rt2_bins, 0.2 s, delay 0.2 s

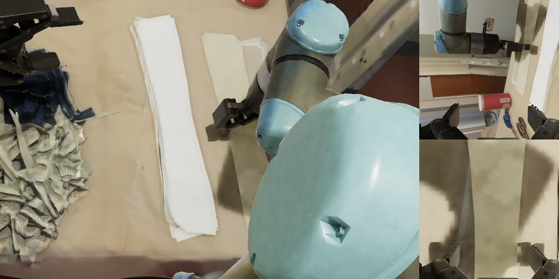R 389 -309 16, 0 0 -100, -11 99 0, 88. L 416 -2 233, 32 -91 -27, -9 25 -96, 87. Camera 3 2 858, 39 -25 -89, -10 -97 23

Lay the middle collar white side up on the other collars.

0 128 128 126 128 128 128 0 128 128 128 128 128 128 0
